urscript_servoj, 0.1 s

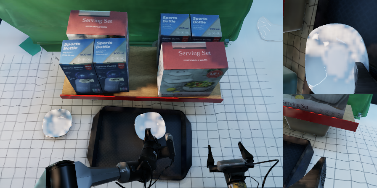R joints 4 0 2 -6 16 -5, 181 -292 155, 96 3 -26, 9 -98 20, 100. L joints -74 105 -58 59 41 -36, 229 -38 69, 63 -16 -76, -78 -19 -60, 5. Camera -2 6 964, 44 1 -90, 1 -100 0
servoj([0.0682, 0.0058, 0.0285, -0.1082, 0.2869, -0.0895]) # right
rq_move(0) # right
servoj([-1.2867, 1.8350, -1.0174, 1.0369, 0.7215, -0.6249]) # left
rq_move(243) # left

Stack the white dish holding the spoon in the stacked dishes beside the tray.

servoj([-1.2778, 1.7649, -0.9779, 0.9977, 0.8583, -0.7129]) # left
rq_move(255) # left
